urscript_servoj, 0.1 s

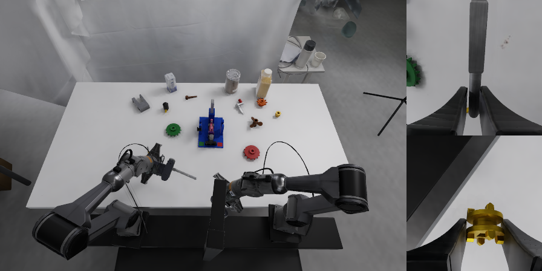R joints 88 79 -31 -1 25 -54, 76 -41 71, 13 37 -92, 76 56 33, 33. L joints -26 58 -26 0 32 89, 204 202 98, 43 -19 -88, -80 37 -47, 10. Camera -173 38 927, 52 -2 -85, -1 -100 2
servoj([1.5415, 1.3851, -0.5495, -0.0251, 0.4340, -0.9509]) # right
rq_move(175) # right
servoj([-0.4481, 1.0208, -0.4507, -0.0075, 0.5590, 1.5538]) # left
rq_move(232) # left

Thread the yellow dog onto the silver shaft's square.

servoj([1.6062, 1.3683, -0.4942, 0.1913, 0.2244, -0.9989]) # right
rq_move(255) # right
rq_move(255) # left
